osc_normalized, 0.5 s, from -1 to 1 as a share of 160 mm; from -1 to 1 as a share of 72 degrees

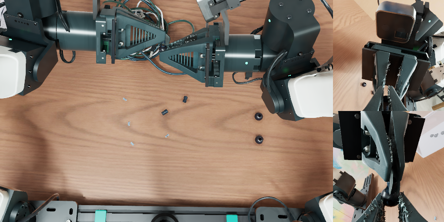R 251 2 187, 3 100 -5, 81 -6 -59, 14. L 271 18 210, 3 -99 -13, -70 -11 70, 6. Camera -8 -9 685, 32 2 -95, 3 -100 -1

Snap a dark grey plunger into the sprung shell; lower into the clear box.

[0.002, 0.001, 0.000, 0.000, 0.000, 0.000, 0.84, -0.018, -0.001, -0.005, 0.002, -0.054, -0.007, 1.00]
